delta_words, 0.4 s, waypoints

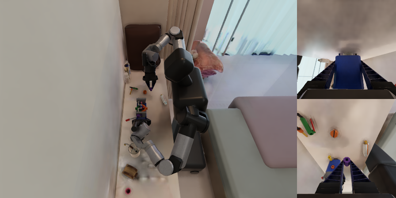R 21 993 873, 3 97 -25, 100 -1 5, 21. L -54 1084 625, -1 71 71, -100 0 -2, 76. Camera 1118, 0 79 61, 100 0 0

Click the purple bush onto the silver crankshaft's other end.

R left 84 up 48 near 70 tipleft 1 close 21 L down 1 near 1 tipaway 0 close 41
